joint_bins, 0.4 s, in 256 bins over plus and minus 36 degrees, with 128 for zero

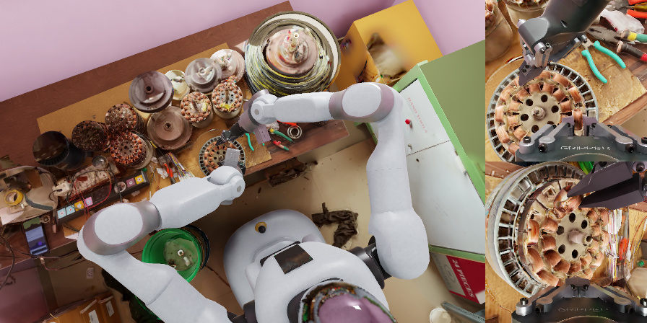R joints 27 70 -108 78 -17 24 4, 513 29 497, 6 65 -76, -2 76 65, 0. L joints -38 -68 106 -112 -137 13 -35, 418 0 530, 30 -22 -93, -61 -79 -1, 12. Camera 231 59 1735, 14 -7 -99, -44 -90 0

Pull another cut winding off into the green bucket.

128 128 128 128 128 128 128 0 98 141 130 100 117 157 125 0
